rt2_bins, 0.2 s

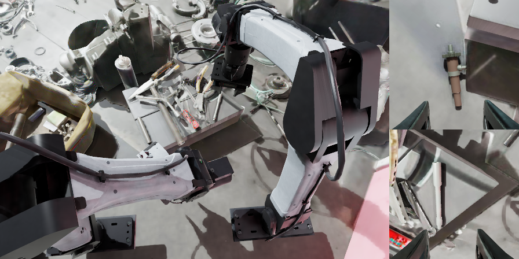R 359 -146 194, 2 -3 -100, -28 -96 3, 41. L 132 47 122, 32 30 -90, 66 -75 -2, 47. Camera -8 -5 728, 42 -6 -91, -7 -100 3

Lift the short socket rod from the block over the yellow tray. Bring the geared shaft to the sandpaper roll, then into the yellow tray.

0 129 129 120 129 131 126 152 126 126 116 129 128 128 136
